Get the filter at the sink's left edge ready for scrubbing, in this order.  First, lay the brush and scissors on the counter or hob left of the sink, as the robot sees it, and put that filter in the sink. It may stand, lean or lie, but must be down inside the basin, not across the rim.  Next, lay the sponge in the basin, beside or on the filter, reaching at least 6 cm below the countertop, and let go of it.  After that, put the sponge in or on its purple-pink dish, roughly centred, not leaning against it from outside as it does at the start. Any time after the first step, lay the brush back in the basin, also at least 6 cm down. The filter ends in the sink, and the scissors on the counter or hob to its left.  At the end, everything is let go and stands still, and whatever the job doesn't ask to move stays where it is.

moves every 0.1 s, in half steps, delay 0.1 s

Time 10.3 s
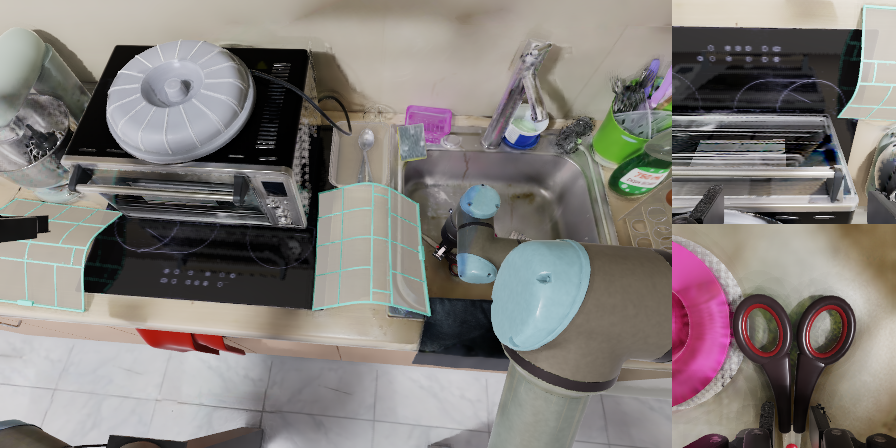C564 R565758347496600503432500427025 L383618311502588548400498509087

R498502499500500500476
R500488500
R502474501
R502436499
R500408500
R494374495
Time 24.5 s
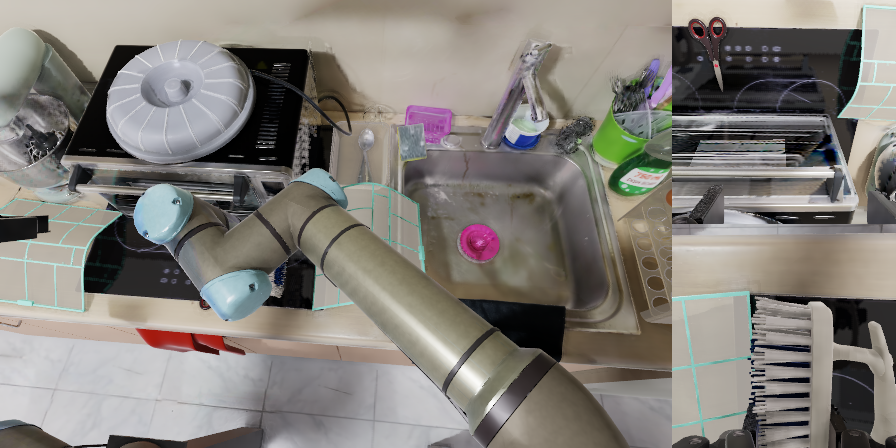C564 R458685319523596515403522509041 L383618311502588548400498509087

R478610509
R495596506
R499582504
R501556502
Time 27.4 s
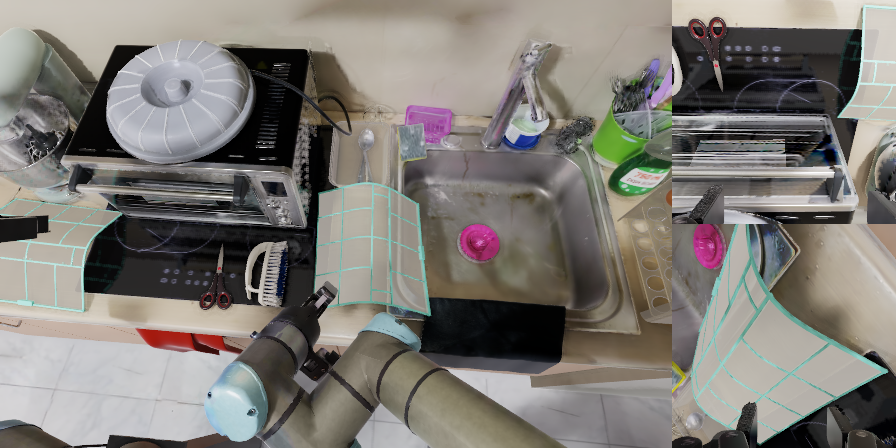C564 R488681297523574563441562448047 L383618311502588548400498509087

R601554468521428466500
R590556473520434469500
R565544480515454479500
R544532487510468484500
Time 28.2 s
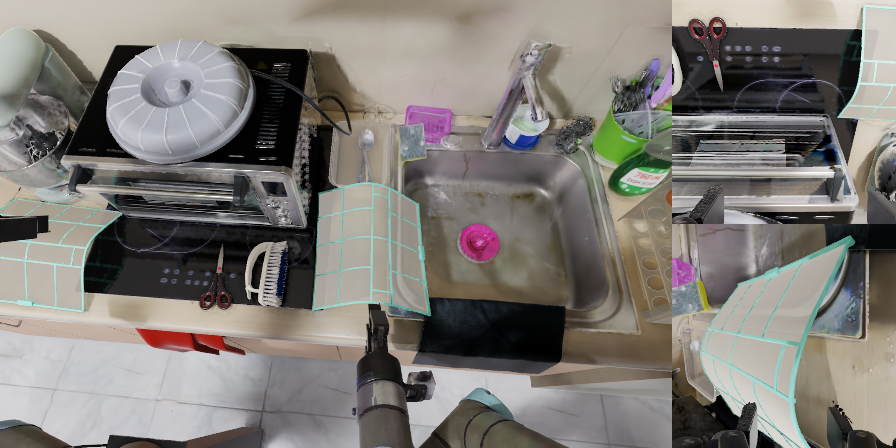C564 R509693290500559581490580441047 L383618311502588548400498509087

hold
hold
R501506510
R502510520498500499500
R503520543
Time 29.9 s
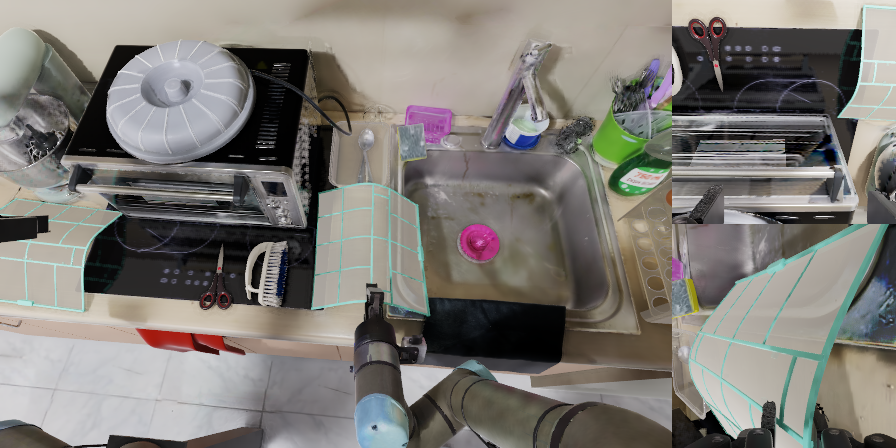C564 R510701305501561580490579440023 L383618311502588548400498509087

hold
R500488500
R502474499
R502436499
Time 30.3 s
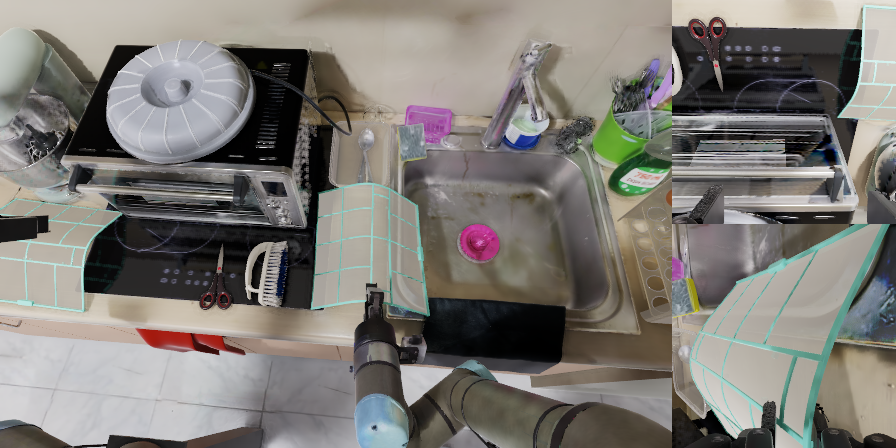C564 R509700305501560580490579440022 L383618311502588548400498509087

R500410500500500500480
R501384502502500499481
R499380502502500499483
R500374500502500499486
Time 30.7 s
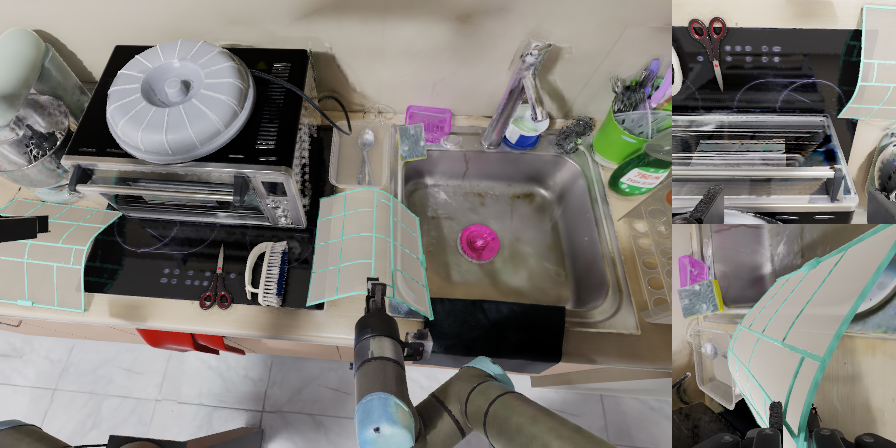C564 R510685305501561580490579440013 L383618311502588548400498509087

R498372501500500500489
R505366503500504500492
R511360507500508500494
R541384525500524500495
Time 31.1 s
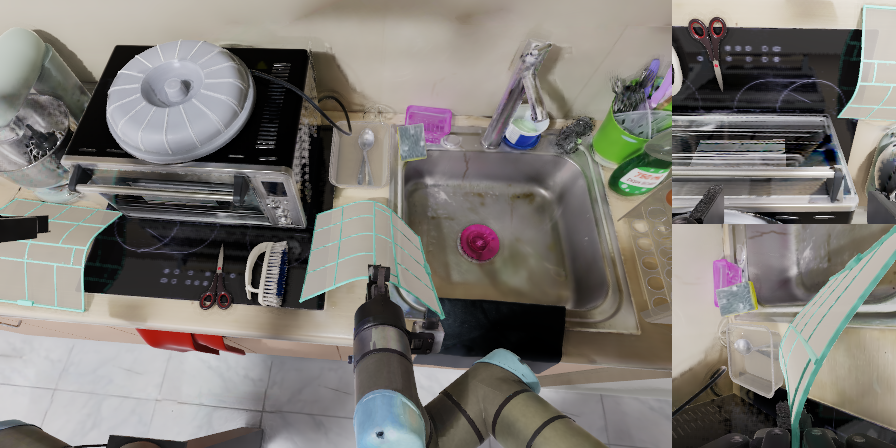C564 R510662305502561579490579440006 L383618311502588548400498509087

R565416541498536499495
R603466565495558497495
R619490575495570497495
R634516583495578497495
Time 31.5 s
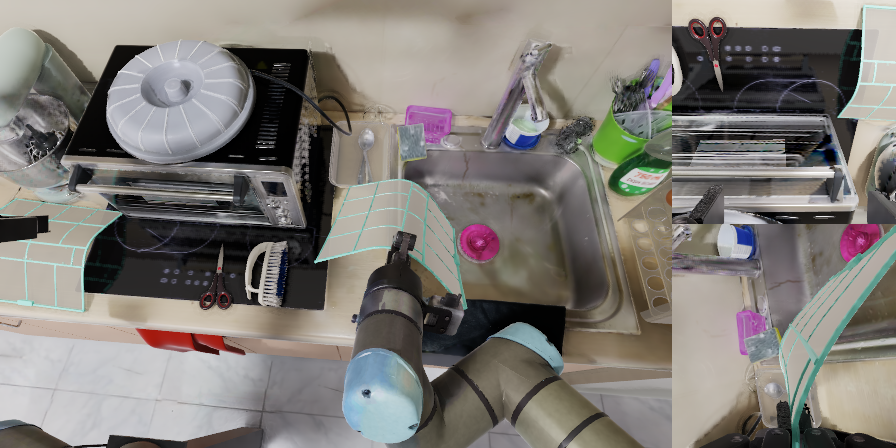C564 R523649313523563575476578442006 L383618311502588548400498509087

R631520582493576498495
R631528582493576496495
R629530580493576496495
R628540579494576495495
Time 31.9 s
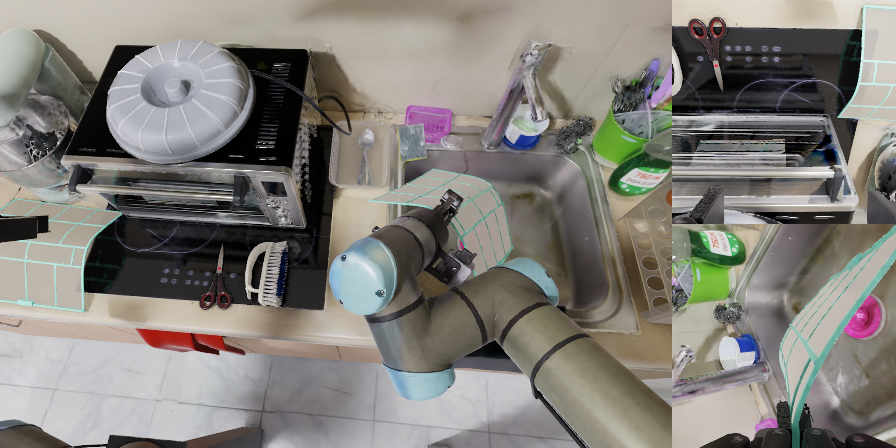C564 R546654328555565553452576456006 L383618311502588548400498509087

R628542579495574497495
R625550577495572497495
R623552576494572495495
R607568566494564495495
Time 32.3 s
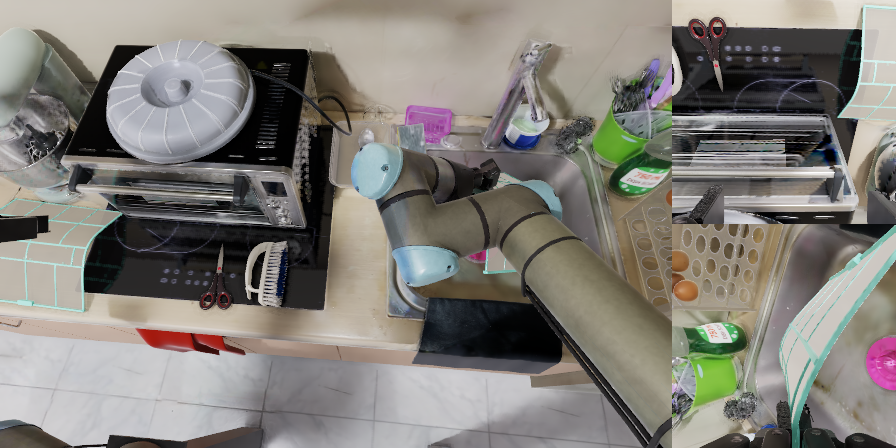C564 R568662342573565519438576479006 L383618311502588548400498509087

R596580561495558497495
R570600544496540499495
R554608534498532499495
R527610515498516499495
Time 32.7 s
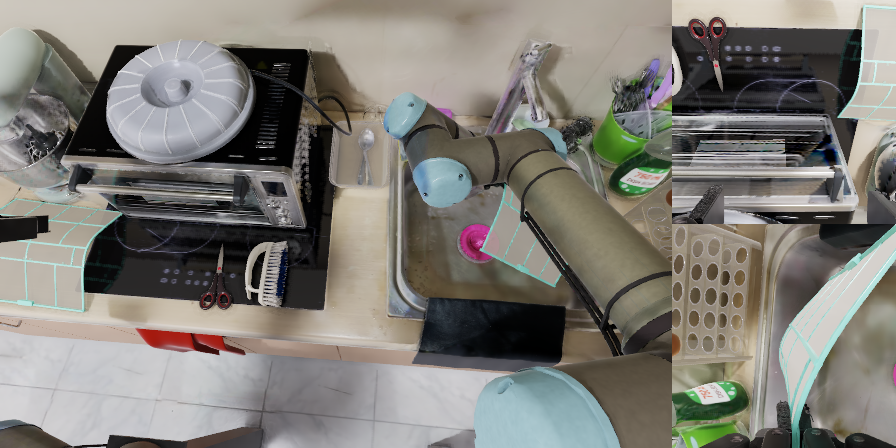C564 R584677352576564492436576498006 L383618311502588548400498509087

R516606510500510500495
R503580503
R502558501
R502524501
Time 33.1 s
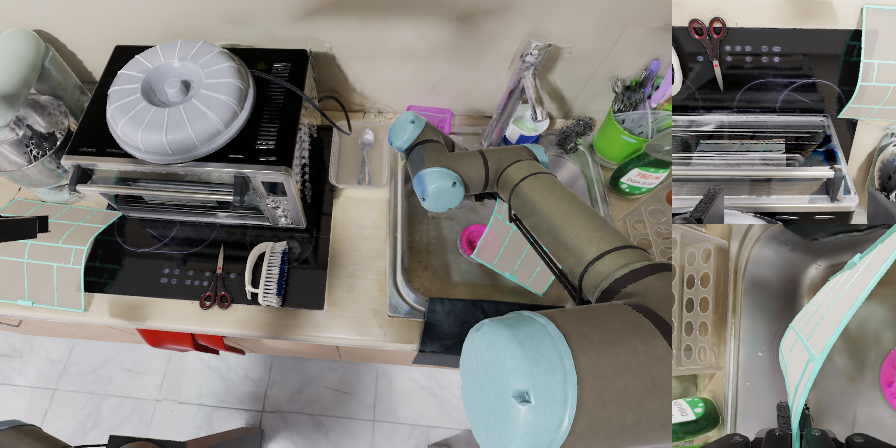C564 R587694354576564487436576502006 L383618311502588548400498509087

R502510499
hold
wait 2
R500514500498494499495
R498528501496488499495
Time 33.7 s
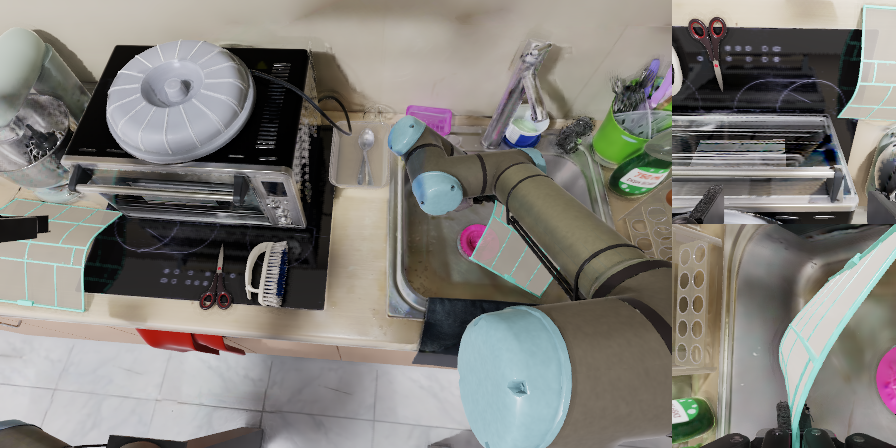C564 R587697354576564487436576502006 L383618311502588548400498509087

R482554503495484506495
R464570507497486511495
R448582509501492516495
R442586509501498518494
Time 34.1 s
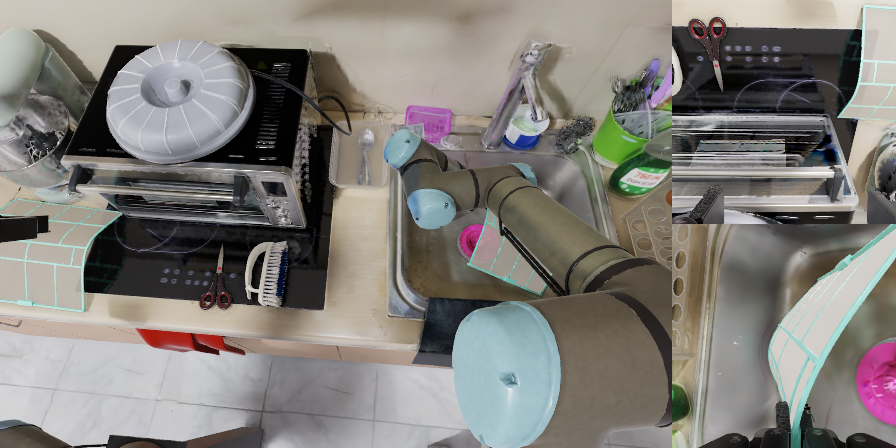C564 R584706354574567492433574495008 L383618311502588548400498509087

R444588508502500520491
R448590509502500520488
R456584507504498520485
R462582505503500518482
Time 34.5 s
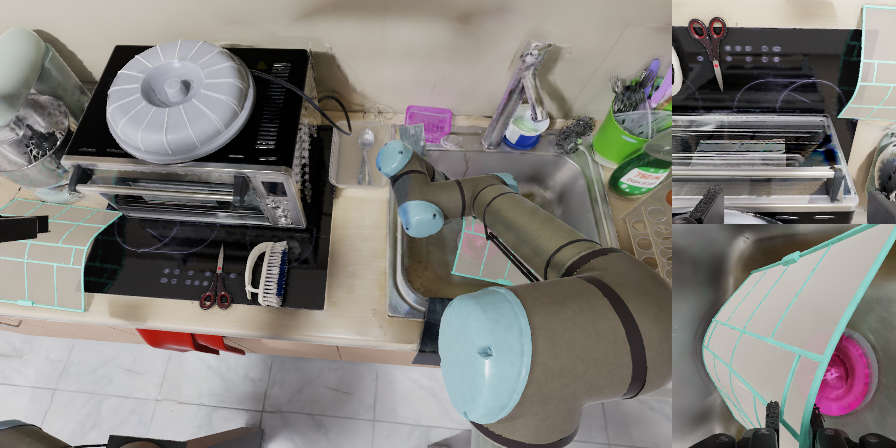C564 R574721356566575494425565496020 L383618311502588548400498509087

R471564502502500514480
R480550502501500510478
R490524501500500506528
R496512499499500502528
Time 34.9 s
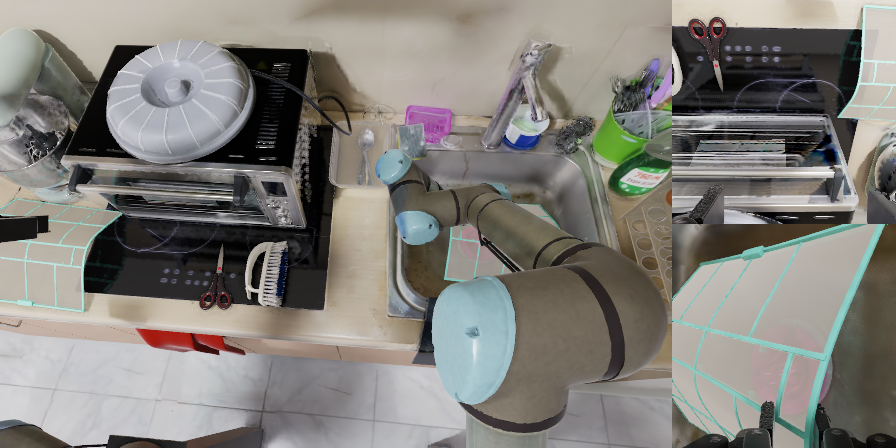C564 R570732357559580495419559497025 L383618311502588548400498509087

R500504500498500501527
R501500502500500500523
R501500502500500500508
hold
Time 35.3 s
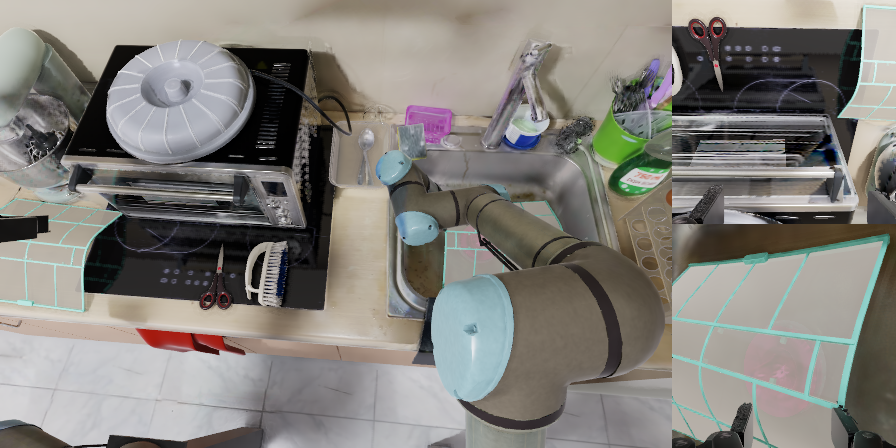C564 R569733356559581495419558496052 L383618311502588548400498509087

hold
hold
hold
hold
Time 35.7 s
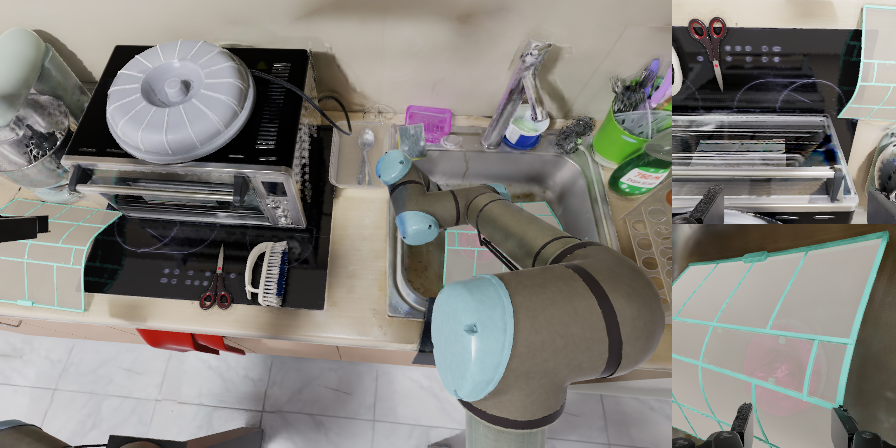C564 R569733357559581495419558496052 L383618311502588548400498509087

hold
hold
hold
R498486501
R496470501
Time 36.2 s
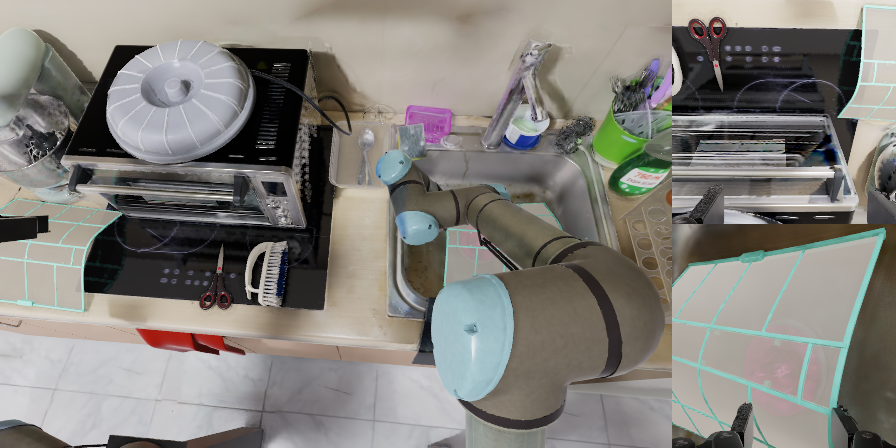C564 R569733357559581494419558496052 L383618311502588548400498509087

R493428504502500506500
R490396507503500511500
R486364515506498521500
R485352519508498527500
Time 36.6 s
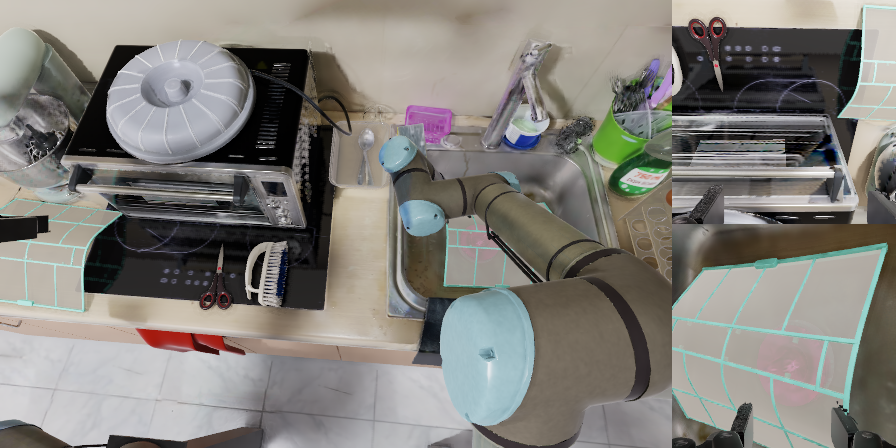C564 R568720357555583495416555497052 L383618311502588548400498509087

R467360543526490538509
R451376561545486545509
R433424583566478547518
R426454589574478545510
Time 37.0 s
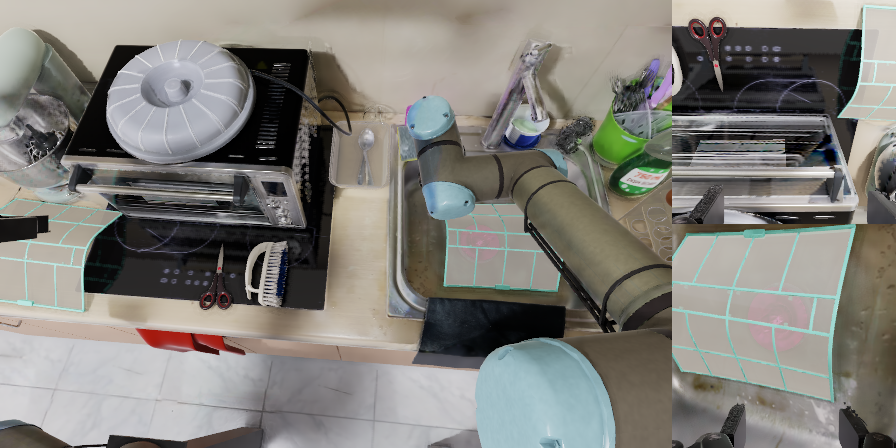C564 R562697366534593515406534500062 L383618311502588548400498509087

R420486595580476543520
R421492597580476543511
R431516598567480536516
R444536598552484528505
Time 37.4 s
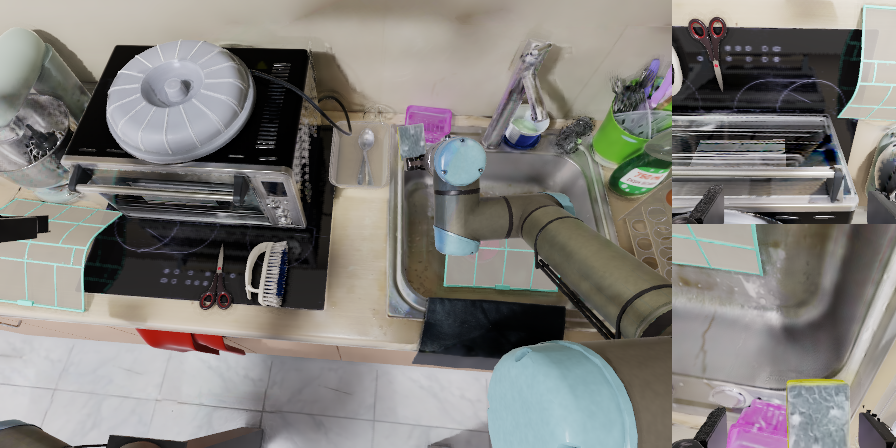C564 R548693383504579561400508496082 L383618311502588548400498509087

R467540572527492515505
R483532549512496507500
R498514520
R497506509
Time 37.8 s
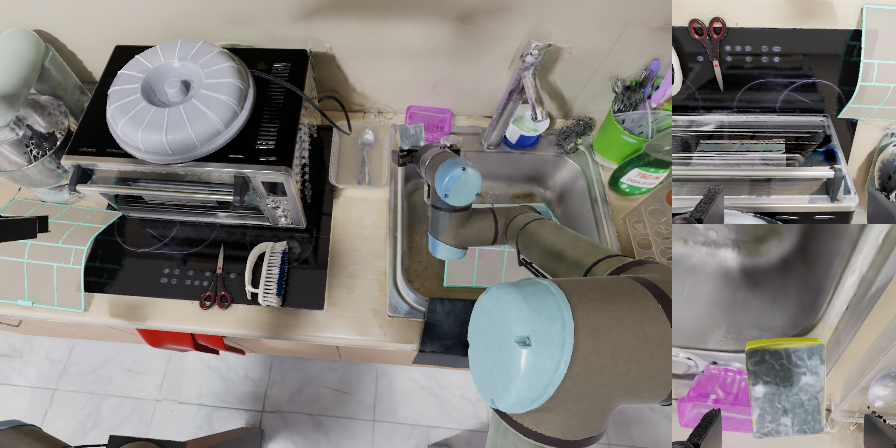C564 R543699395494567574400500491087 L383618311502588548400498509087

hold
hold
R498508509497500497500
R501518518496500493500
R499540540490500486500
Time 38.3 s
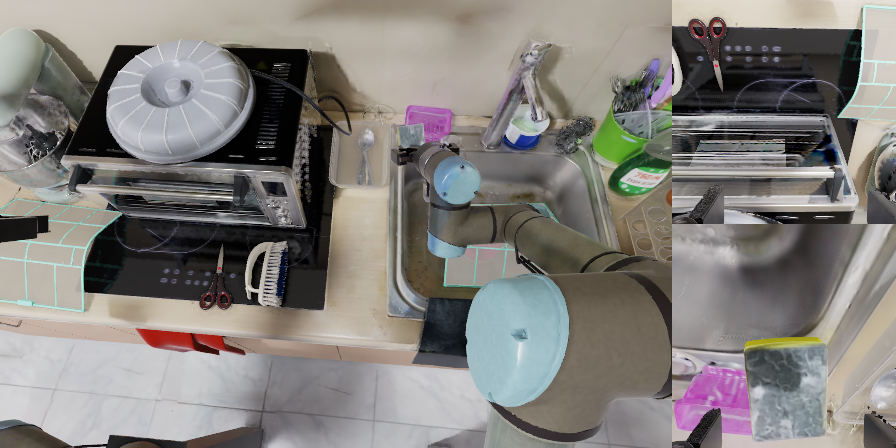C564 R543700397494568573400501492087 L383618311502588548400498509087

R497554553487500483500
R495554554488500487500
R496548543494500493500
R497536530
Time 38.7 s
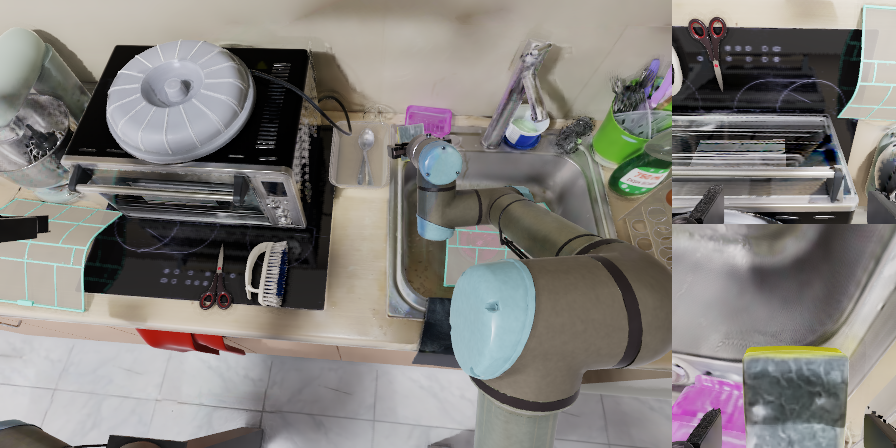C564 R543709406500573569401508492087 L383618311502588548400498509087

R497530526
R498516513500500500460
R497508505500500500460
R498500501500500500460
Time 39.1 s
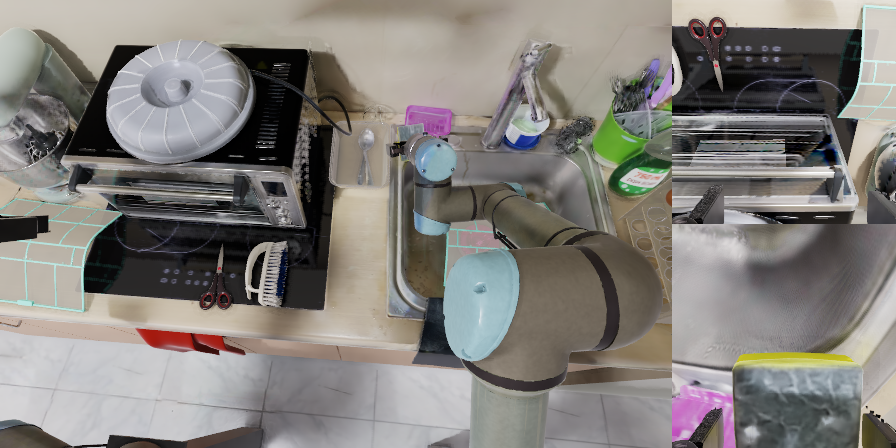C564 R543713410500573569401508492077 L383618311502588548400498509087

R498500501500500500460
R498500501500498500460
R499502498500500500460
R499502498500500500460
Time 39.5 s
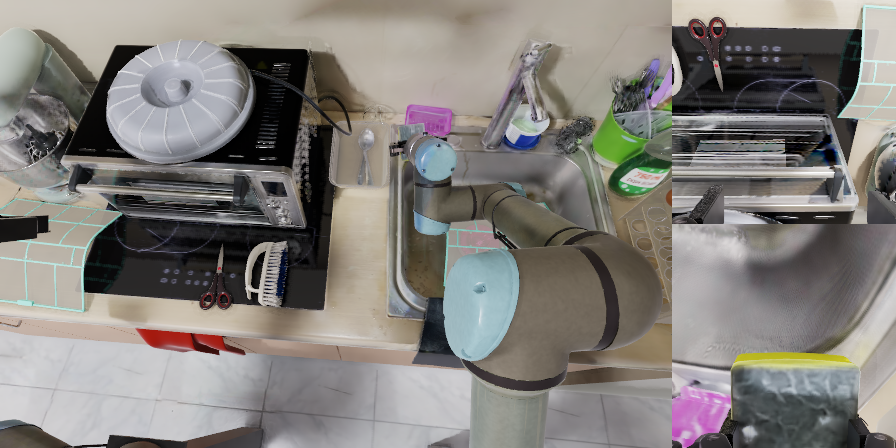C564 R542713410500573569401508491062 L383618311502588548400498509087

R502488493
R501474489
R511446466496502501490
R519428446494502500490
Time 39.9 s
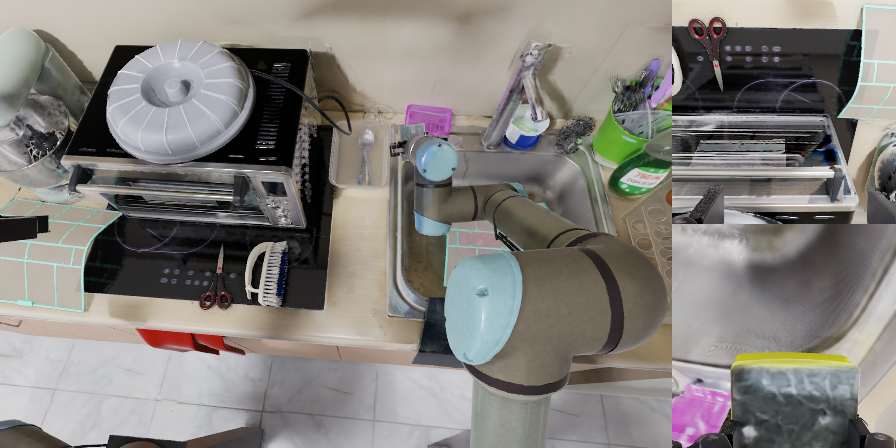C564 R543711408500573568401508492062 L383618311502588548400498509087

R555438419480506502490
R583460406468508503490
R610480394457512504490
R613482391456510505490
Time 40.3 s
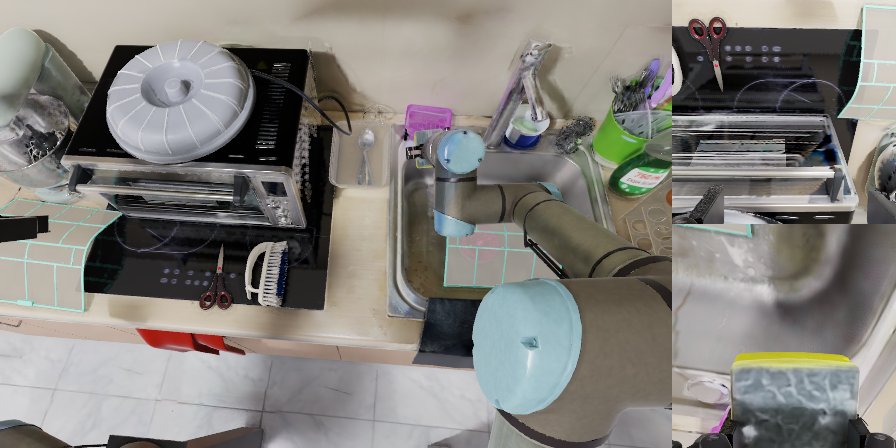C564 R553702394502582557400506495062 L383618311502588548400498509087

R615494390456512505490
R611502391456512505490
R601530397457512504490
R592548402459510504490
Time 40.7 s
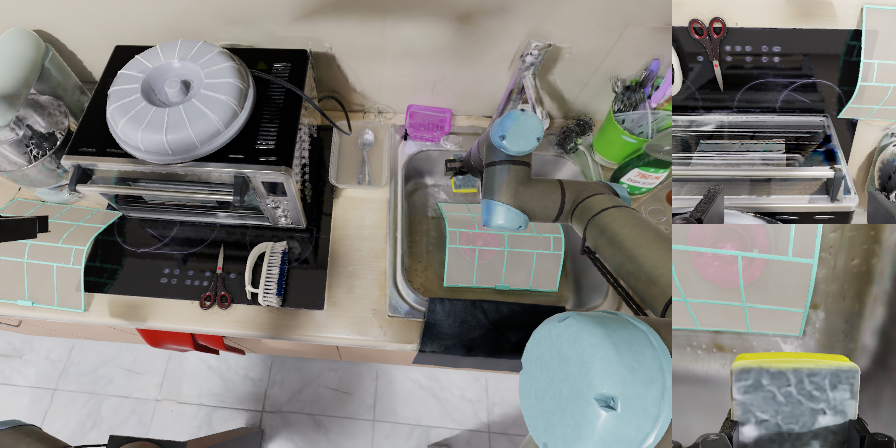C564 R573702374503595531400503501062 L383618311502588548400498509087

R573578416464508505490
R560590428468508503490
R542606444474506504490
R533610450478506502490
